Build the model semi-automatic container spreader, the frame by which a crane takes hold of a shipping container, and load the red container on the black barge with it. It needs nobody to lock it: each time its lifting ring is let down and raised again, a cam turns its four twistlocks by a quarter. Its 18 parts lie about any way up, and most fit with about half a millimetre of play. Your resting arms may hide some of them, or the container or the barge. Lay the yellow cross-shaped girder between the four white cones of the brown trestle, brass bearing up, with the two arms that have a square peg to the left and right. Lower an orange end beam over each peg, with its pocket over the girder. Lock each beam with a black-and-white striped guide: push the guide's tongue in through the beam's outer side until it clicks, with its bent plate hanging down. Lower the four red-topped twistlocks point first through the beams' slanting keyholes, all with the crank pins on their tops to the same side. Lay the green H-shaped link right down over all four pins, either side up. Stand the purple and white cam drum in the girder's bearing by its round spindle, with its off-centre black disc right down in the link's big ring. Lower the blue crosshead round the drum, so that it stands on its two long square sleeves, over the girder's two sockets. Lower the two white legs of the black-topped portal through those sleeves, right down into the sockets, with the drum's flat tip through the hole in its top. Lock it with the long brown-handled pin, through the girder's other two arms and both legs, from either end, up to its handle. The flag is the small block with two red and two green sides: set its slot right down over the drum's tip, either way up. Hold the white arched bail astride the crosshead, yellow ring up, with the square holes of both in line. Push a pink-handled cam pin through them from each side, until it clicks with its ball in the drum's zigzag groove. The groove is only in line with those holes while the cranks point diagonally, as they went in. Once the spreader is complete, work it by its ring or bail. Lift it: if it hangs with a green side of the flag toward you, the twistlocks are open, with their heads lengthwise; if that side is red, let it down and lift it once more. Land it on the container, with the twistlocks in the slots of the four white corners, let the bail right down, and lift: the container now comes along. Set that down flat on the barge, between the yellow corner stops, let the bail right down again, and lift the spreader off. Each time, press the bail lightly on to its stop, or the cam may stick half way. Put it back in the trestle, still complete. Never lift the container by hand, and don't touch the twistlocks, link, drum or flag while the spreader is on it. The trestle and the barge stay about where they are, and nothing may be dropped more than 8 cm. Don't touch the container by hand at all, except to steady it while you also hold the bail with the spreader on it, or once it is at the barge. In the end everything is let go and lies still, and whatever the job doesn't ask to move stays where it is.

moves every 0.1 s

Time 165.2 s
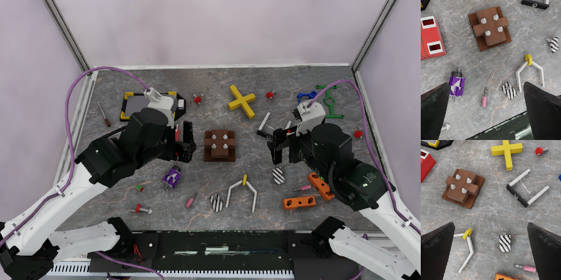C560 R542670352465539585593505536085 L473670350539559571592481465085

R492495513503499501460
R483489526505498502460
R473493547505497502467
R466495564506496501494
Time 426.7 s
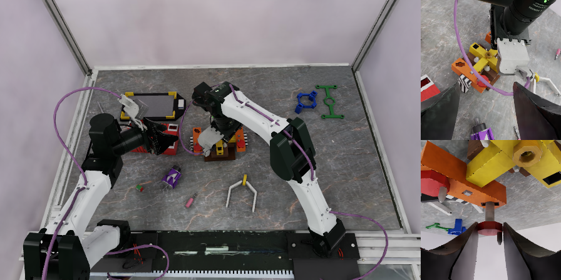C560 R516716392519596519427501568028 L464685367579517559561471426060

R495503503502498501500
R496506503
R495507503
R496509503
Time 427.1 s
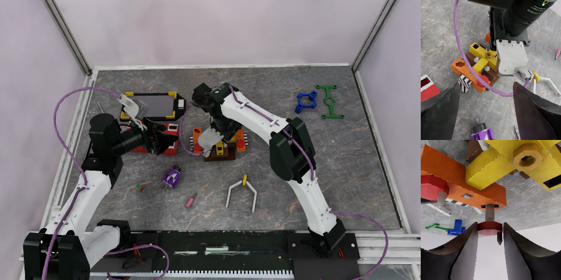C560 R516717392520596520427501568028 L464685367579517559561471426060

R496511502
R496510502
R496508502
R496507501
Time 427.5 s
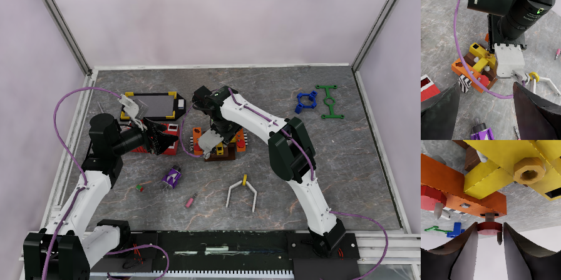C560 R516720392520596520427501568028 L464685367579517559561471426060

R498508499499498501500
R499507498498498500500
R499504498
R499503498
R500503498
R500503498
R500503498
R500503498
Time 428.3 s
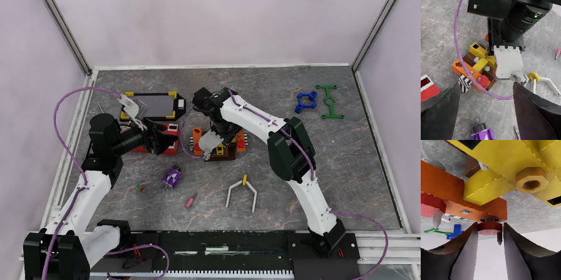C560 R516722392520596520427501568028 L464685367579517559561471426060

R500502499
hold
hold
hold
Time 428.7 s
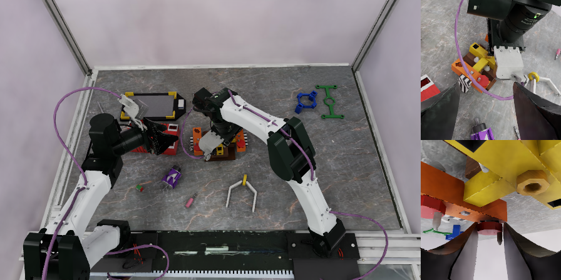C560 R516722392520596520426501567028 L464685367579517559561471426060

R500501500500500500532 L500499501
R500500500500501500532 L500498501
R500500501500501500524 L500498501
L500498501
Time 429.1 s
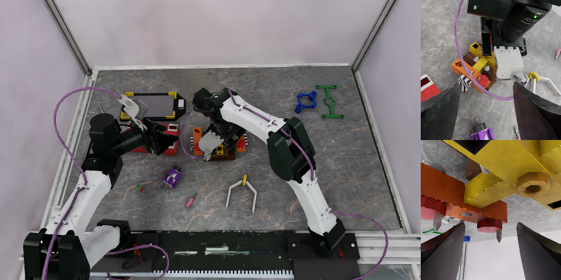C560 R516722392520596519426502567060 L464685367579517559561471426060

R498493501502500501500 L500498501
R496486501504500502500 L500498501
R490471500507500507500 L499499502500498500500
R484458500511501512500 L499500502499497500500
R487440494514508523500 L497503514495492501488
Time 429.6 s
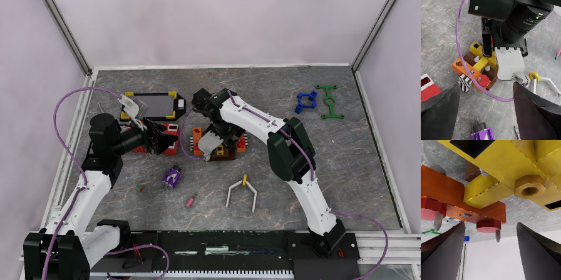C560 R515721391518596521425499567060 L464685368579518559562471427058

R491424490516515533500 L497505526492487502488
R501428486514524541500 L497506547488479503491
R505438488511530545500 L497506563487472505500
R505461494506532546500 L496509576487465507500
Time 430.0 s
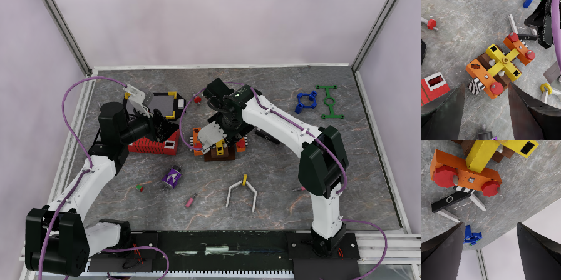C560 R516703385492595530443471577060 L464688381567529568574466442048

R503477501502533546500 L495513583487460508500
R494487512500531547500 L496520584489457510500
R488487519500530549500 L496525583491455512500
R484481525501528551500 L499530576495453514500
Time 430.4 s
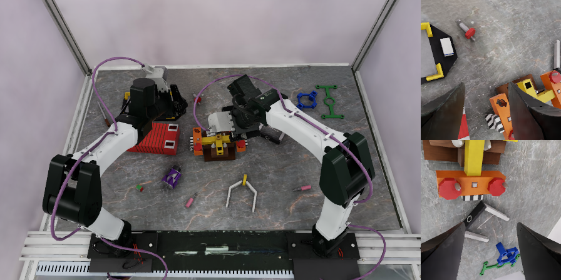C560 R520706385469589532482461590060 L468697405537545581592470475048

R484475526502526552500 L500532571498452515500
R485466525502523553500 L505535559502453517500
R486459524502521554500 L507535551506453518500
R489452521501518555500 L510534536510457518500
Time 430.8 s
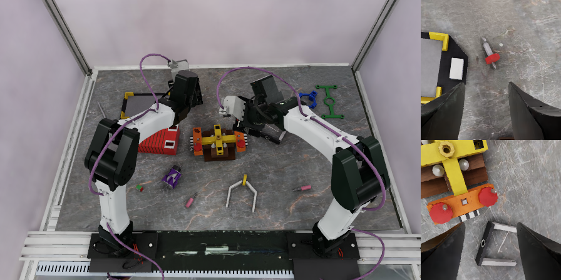C560 R521707389445573540522467592060 L476712424497550586598486511048

R492448517501515556500 L512531525512461517500
R496442508501510556500 L511522515512470513500
R500437501501507556500 L512512511513477509500
R506433488502501555500 L504499506511484505500
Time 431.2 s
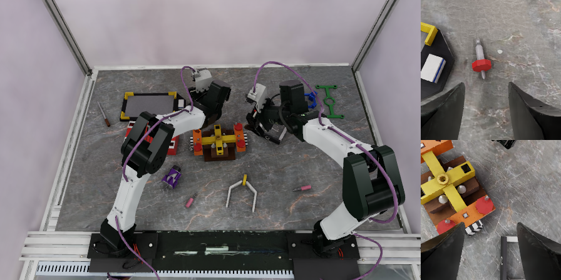C560 R525703390425546547549491587060 L484724429472542586595498532048

R512430477502496554500 L497490504509488503500
R516437467503491547500 L494486503507491501500
R518443461505488541500 L496486503506494500500
R510460469506486531500 L497488502505495500500
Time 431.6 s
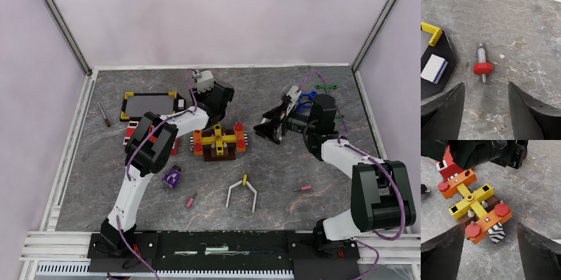C560 R532695382413514547549519585060 L483724430467539586593498537048

R503476479507486524500 L498490502504496501500
R497491488506487517500 L499491502504496500500
R497506492503489513500 L501492501503498500500
R500511492499493509500 L501497500
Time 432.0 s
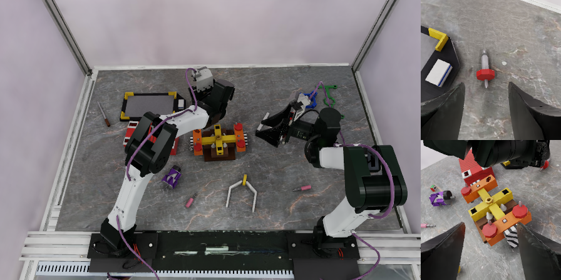C560 R532698379408500538537529588060 L482721430463536586592497540048

R502510494497496507500
R502500496500498504500
R502494498502499503500
R502490499504499502500 L501502499
